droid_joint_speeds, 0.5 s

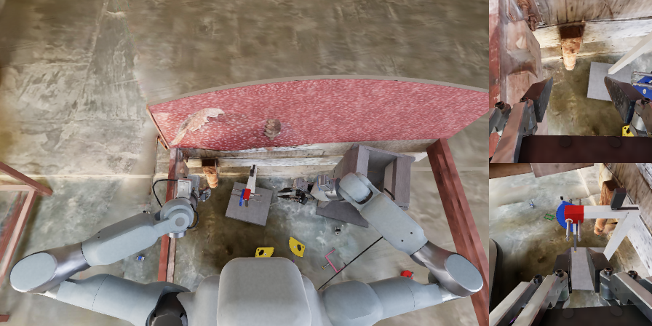R joints 3 13 -43 115 53 -24 -48, 395 -117 466, 14 75 -65, 98 -18 0, 18. L joints 120 18 -89 -138 -143 21 -64, 421 198 492, 57 -7 -82, -12 -99 1, 61. Camera 53 30 1549, 40 -1 -91, -1 -100 0

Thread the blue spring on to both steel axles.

[0.00, 0.00, 0.00, 0.00, 0.00, 0.00, 0.00, 0.81, -0.03, -0.37, 0.04, 0.04, 0.26, 0.25, 0.13, 0.39]
